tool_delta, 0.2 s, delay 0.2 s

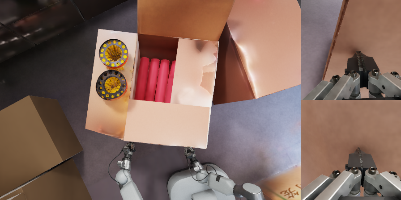R 280 1397 -226, -37 31 88, 83 -32 46, 0. L -136 1314 -183, 17 50 85, 93 -36 2, 0. Camera 1794, 0 100 8, 100 0 0

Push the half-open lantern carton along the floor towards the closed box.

R501499501500500500500 L499500499500500500500
